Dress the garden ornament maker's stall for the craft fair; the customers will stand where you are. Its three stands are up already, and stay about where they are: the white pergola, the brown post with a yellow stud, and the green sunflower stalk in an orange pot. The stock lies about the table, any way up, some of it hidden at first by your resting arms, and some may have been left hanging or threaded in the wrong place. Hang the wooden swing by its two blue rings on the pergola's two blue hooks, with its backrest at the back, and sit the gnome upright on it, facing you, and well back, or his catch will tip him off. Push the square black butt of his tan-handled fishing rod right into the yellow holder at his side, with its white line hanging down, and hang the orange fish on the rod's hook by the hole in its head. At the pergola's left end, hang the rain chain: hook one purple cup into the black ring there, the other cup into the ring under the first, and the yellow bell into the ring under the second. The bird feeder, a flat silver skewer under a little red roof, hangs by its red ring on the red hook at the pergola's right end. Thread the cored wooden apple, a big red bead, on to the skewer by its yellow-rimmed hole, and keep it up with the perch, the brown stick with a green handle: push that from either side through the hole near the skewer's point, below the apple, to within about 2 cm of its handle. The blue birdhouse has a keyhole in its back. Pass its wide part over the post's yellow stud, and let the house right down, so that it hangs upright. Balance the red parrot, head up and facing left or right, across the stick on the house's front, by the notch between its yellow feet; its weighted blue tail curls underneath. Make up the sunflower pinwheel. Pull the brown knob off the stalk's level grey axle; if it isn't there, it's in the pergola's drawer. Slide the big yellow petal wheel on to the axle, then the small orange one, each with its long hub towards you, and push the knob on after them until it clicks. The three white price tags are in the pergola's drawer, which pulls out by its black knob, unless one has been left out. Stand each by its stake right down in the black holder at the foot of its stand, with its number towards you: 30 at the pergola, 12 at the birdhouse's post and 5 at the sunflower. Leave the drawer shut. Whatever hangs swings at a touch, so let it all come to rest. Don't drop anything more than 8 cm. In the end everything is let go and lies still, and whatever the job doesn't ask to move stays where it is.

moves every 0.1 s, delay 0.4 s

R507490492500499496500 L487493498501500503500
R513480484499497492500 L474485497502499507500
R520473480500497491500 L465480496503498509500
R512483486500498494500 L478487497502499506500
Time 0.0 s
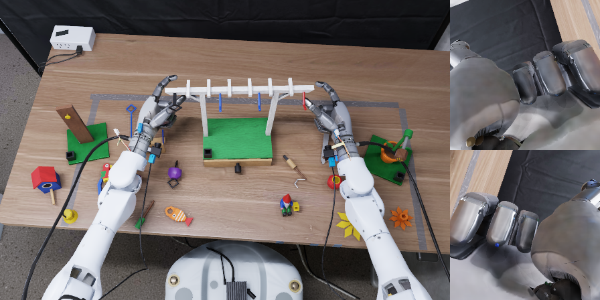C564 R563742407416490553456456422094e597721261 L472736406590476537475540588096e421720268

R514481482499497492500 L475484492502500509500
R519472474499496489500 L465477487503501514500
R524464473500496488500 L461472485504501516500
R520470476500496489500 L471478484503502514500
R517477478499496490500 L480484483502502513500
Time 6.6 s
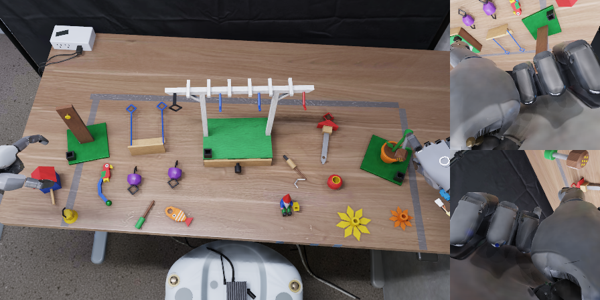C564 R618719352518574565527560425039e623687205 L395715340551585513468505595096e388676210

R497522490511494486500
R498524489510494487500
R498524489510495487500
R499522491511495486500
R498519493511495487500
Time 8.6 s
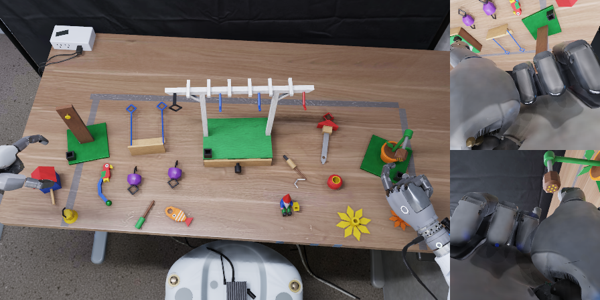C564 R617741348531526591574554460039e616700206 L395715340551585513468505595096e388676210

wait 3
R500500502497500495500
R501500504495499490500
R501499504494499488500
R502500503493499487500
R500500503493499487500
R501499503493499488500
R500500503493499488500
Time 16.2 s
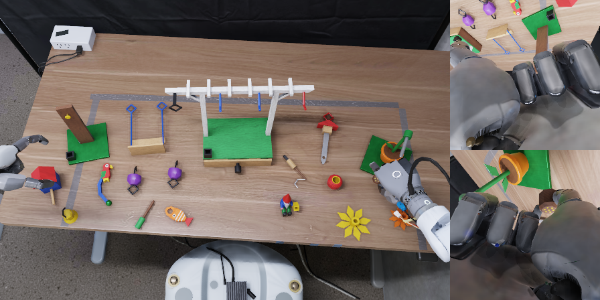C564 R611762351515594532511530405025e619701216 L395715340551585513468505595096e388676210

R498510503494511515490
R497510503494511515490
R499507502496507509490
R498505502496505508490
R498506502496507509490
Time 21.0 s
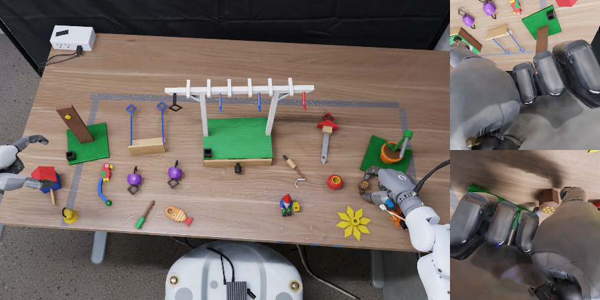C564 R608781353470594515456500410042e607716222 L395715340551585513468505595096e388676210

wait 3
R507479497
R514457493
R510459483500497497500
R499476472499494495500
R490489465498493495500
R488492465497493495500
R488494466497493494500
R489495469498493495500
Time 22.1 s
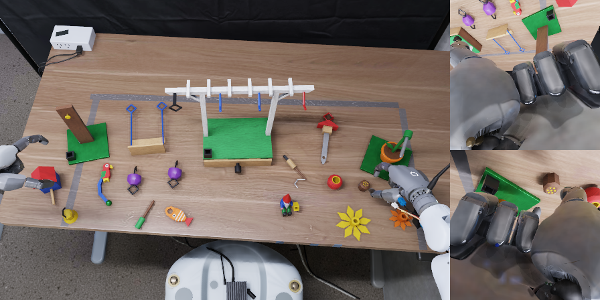C564 R609768347472595513460501408042e609712216 L395715340551585513468505595096e388676210

R491496474498494496500
R494503480498496497500
R494507485498497498500
R494508488499498498500
R494506491
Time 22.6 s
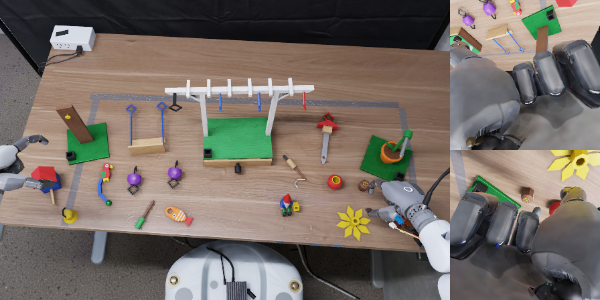C564 R603764333479597507471500404042e610706205 L395715340551585513468505595096e388676210

R494505492499498500500
R496505493
R497505493499499499500
R497505493499499499500
R496504493
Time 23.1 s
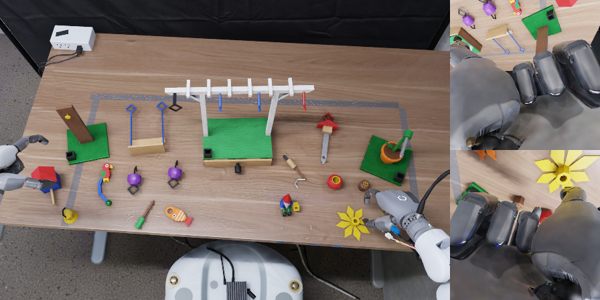C564 R600767328482598505474500403042e609704201 L395715340551585513468505595096e388676210

R497503496
R498502498
hold
hold
hold
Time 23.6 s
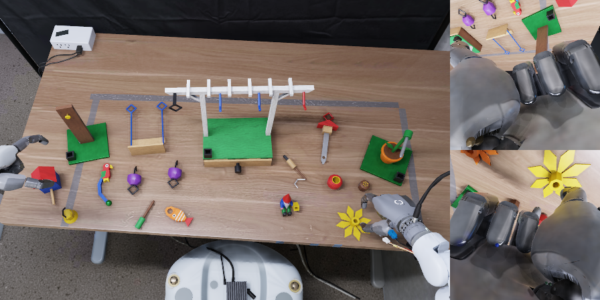C564 R599768326482598503476499403042e609703200 L395715340551585513468505595096e388676210

R498510499501499499494
R496518499501499498494
R496517497
R496514499
R498512501
R498512500
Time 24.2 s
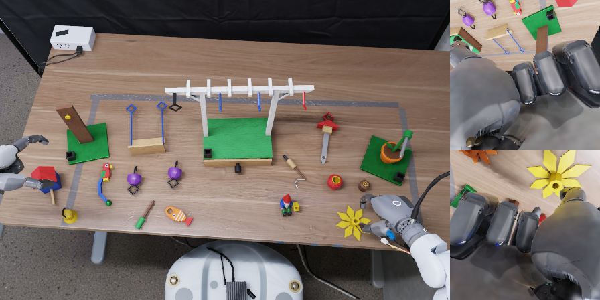C564 R598772325484599504477501403038e609704200 L395715340551585513468505595096e388676210

R499510500
R499508500
R498507500
R499507501
R499507501
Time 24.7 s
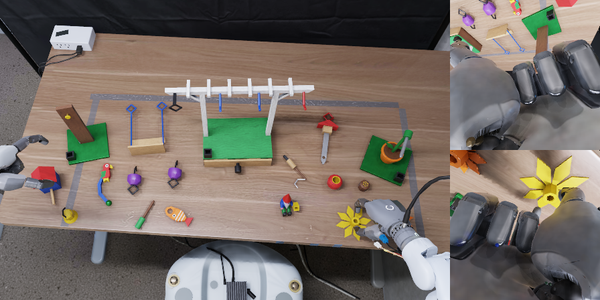C564 R597777325484599504477500403038e608705200 L395715340551585513468505595096e388676210

R499507500
R499504500
hold
hold
hold
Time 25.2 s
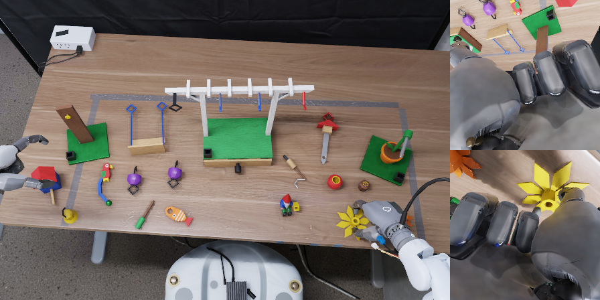C564 R596781325484599504477500403038e607706201 L395715340551585513468505595096e388676210

R500500500500500500463
R500500500500500500463
R500501500500500500482
R500500500500500500482
R500500499500500500482
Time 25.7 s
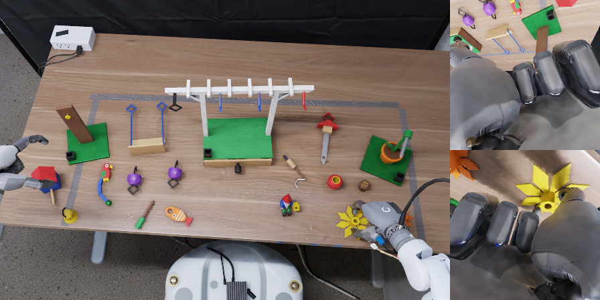C564 R596781326484599504477500403021e607706201 L395715340551585513468505595096e388676210

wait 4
R502479502501499499490
R504458504
R507460509508496493490
R508476510512494487490
R505488507512493487490
R505488509512492487490
R507489510512492487490
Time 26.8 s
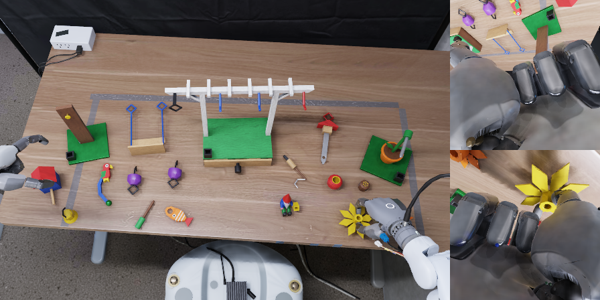C564 R597772326486599506478503402020e608704200 L395715340551585513468505595096e388676210

R507488510512492487490
R507488511513493487490
R507488511513493487490
R506489510512493487490
R507490510512493487490
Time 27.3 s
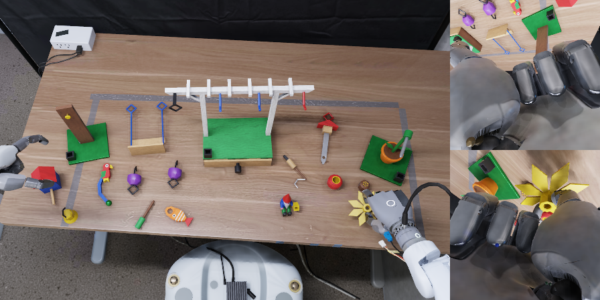C564 R601765331509596526495527404020e608701196 L395715340551585513468505595096e388676210

R507490511512492487490
R507490511512492487490
R508490511512493487490
R507490511512493487490
R507490512512493487490
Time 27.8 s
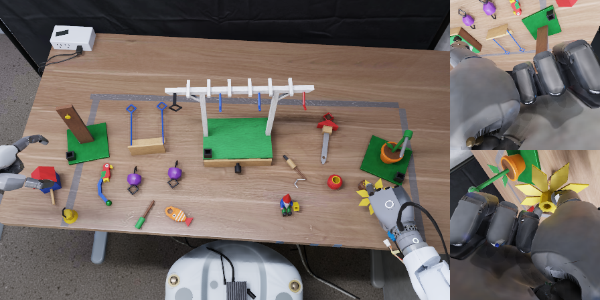C564 R606758337528581551519547414020e609700195 L395715340551585513468505595096e388676210

R507489513512492487490
R508489513512492487490
R509489513512493487490
R508489513513493487490
R508489513513493487490
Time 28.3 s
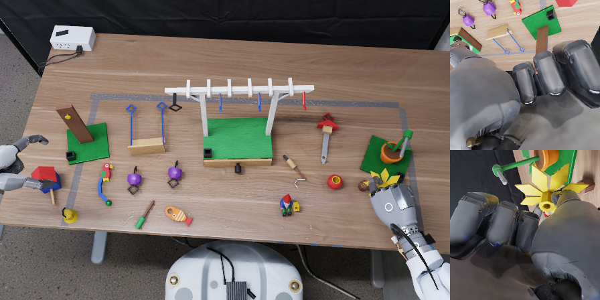C564 R610754342538563568540555427020e609700196 L395715340551585513468505595096e388676210

R509489514512493487490
R509488514512493487490
R509487514513492487490
R509488514513492487490
R507492511508496492490
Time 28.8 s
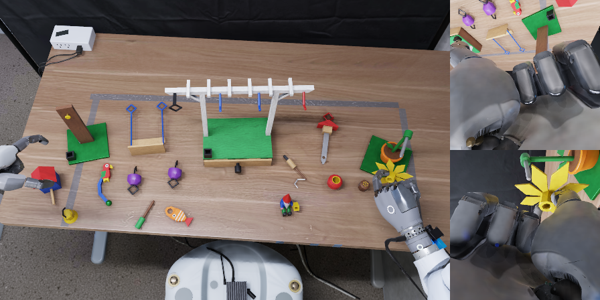C564 R614748347540537584563556446020e610703201 L395715340551585513468505595096e388676210

R503495506503499498490
R499497502
R500498501
R500498502
R500497502
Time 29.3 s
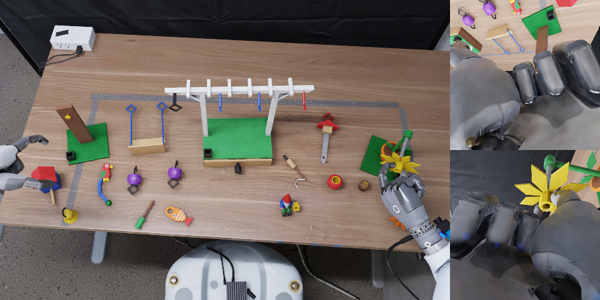C564 R618744351536515592578550462020e611707209 L395715340551585513468505595096e388676210

R500498501
hold
hold
hold
R500500503
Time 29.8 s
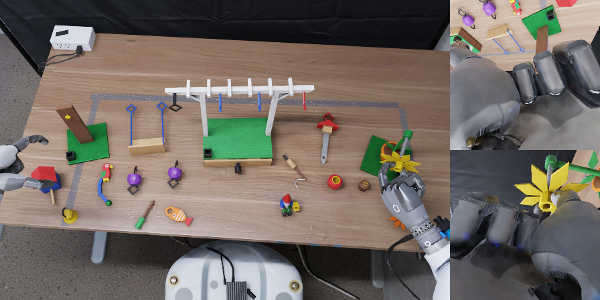C564 R618744352535515592578550462020e611708210 L395715340551585513468505595096e388676210

R501500506501500501490
R501500508502499502490
R502501508
R502501505
hold
Re504497501
Re504497501
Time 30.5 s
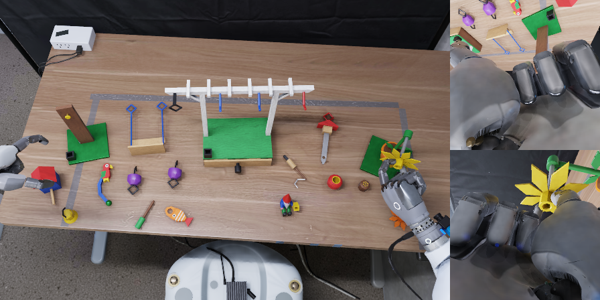C564 R618744354534513593578552464020e611709212 L395715340551585513468505595096e388676210

R499502499
R500502499
hold
hold
hold
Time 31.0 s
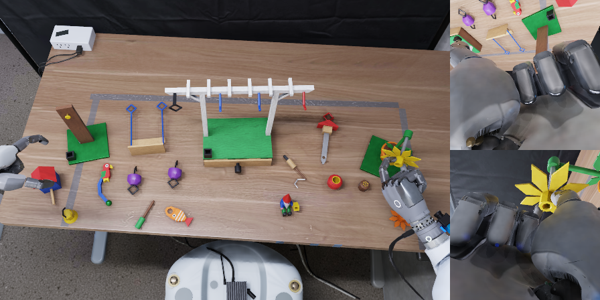C564 R618744355534513593578552464020e612709214 L395715340551585513468505595096e388676210

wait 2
R501500502501500500490
R502499503
R501499505
R501498505
R501499505
R501499505e506496506
R501499506e507495507
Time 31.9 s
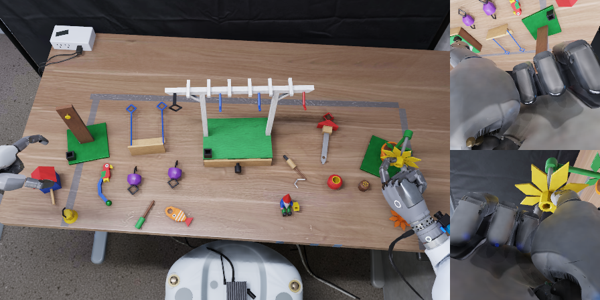C564 R619744355535513593578552464020e612709214 L395715340551585513468505595096e388676210

R501500505
R502500506
R503498508
R503498508
R502499508
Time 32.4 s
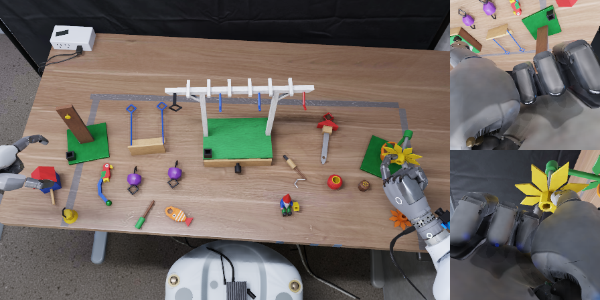C564 R620744357534513593577552464020e613708217 L395715340551585513468505595096e388676210

R502499508
R502498508e506496509
R503498508e507495510
R502499508
R502499508
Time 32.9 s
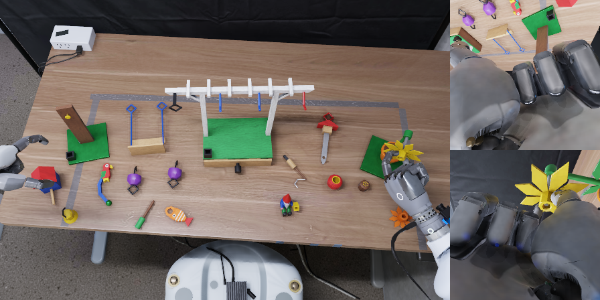C564 R621744360535513593577552464020e614708219 L395715340551585513468505595096e388676210

R502498508
R503498508
R503498508
R503499508
R502499508e505496510
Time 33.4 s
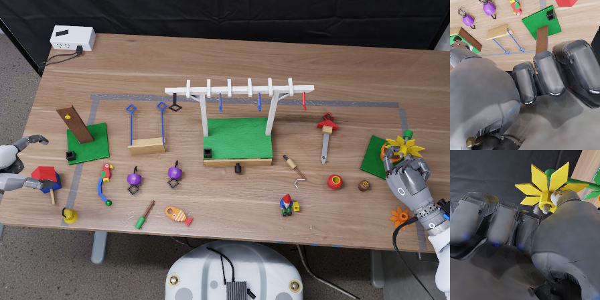C564 R623744363535513593577552464020e616708223 L395715340551585513468505595096e388676210

R502499508e506495510
R502499508
R502499507
R502498506
R501499506
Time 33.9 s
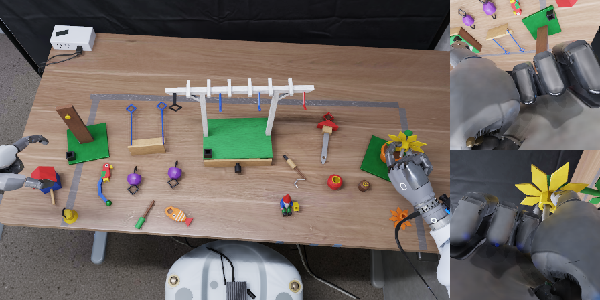C564 R625744367534512593577552464020e617708227 L395715340551585513468505595096e388676210

R501499506
R501498504
R500498502
hold
hold
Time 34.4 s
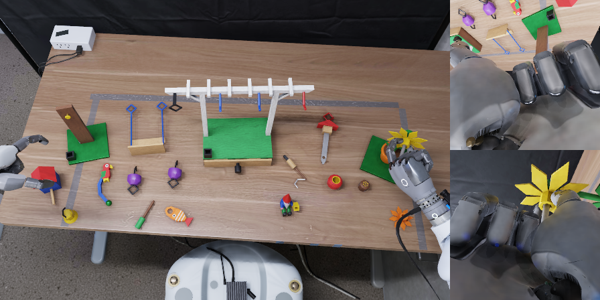C564 R626744370535513593577552464020e618707230 L395715340551585513468505595096e388676210

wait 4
R500500500500500500520
R500500500500500500520
R500500500500500500516
hold
hold
hold
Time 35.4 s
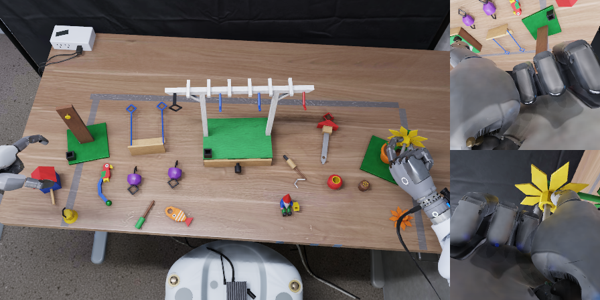C564 R626744370534512593578552464033e618707230 L395715340551585513468505595096e388676210

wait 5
R495498486
R490496472
R488498462
R493501466496502504500
R499500472492505508500
R501499480490506511500e510475474
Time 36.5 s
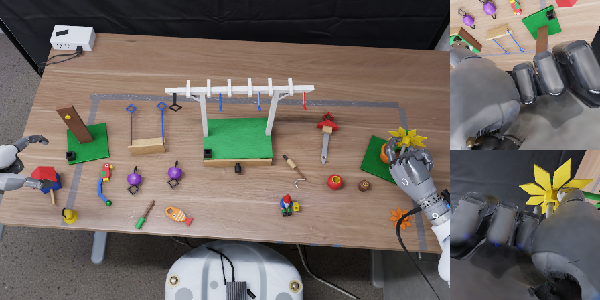C564 R624742366534512593578552465035e618705226 L395715340551585513468505595096e388676210

R501499484489507512500
R501501486488507512500
R502500486488507513500
R504499486489507513500
R504499486489507512500
